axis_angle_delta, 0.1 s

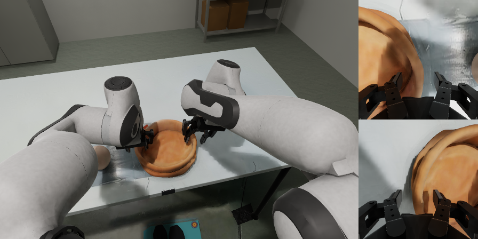R 705 -133 56, -4 27 -96, 10 96 26, 53. L 718 83 56, 9 -2 -100, 9 100 -2, 53. Camera 198 46 756, 66 -15 -74, -23 -97 0

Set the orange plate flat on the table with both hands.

right position: 0.1 0.2 -0.6; rotation: -0.22 -0.98 0.00 0.1; gripper: 4.9
left position: 0.1 0.0 -0.5; rotation: -0.22 -0.97 0.13 0.2; gripper: 4.9
